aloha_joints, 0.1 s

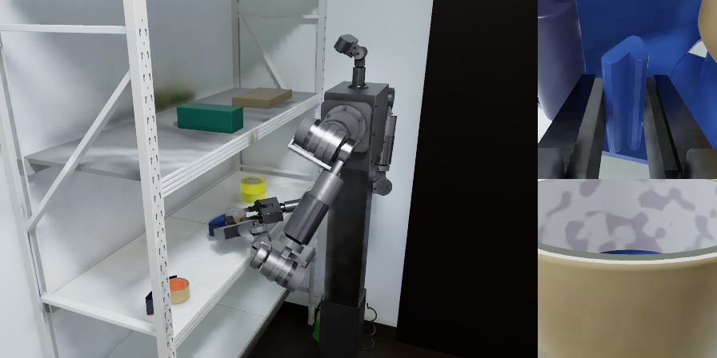R joints 91 -100 -119 -76 1 0 -10, 424 66 100, 86 50 -14, 50 -86 0, 79. L joints 66 59 -10 -95 45 31 -89, 465 147 62, 74 -54 -40, -59 -81 1, 11. Camera -332 1656 900, 35 -87 -34, -93 -37 0
[1.150, 1.022, -0.173, -1.651, 0.782, 0.536, -1.549, 0.14, 1.592, -1.747, -2.069, -1.331, 0.024, 0.004, -0.177, 0.99]

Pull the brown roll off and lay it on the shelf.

[1.150, 1.026, -0.170, -1.651, 0.781, 0.536, -1.547, 0.00, 1.586, -1.751, -2.066, -1.372, 0.027, 0.048, -0.186, 0.89]
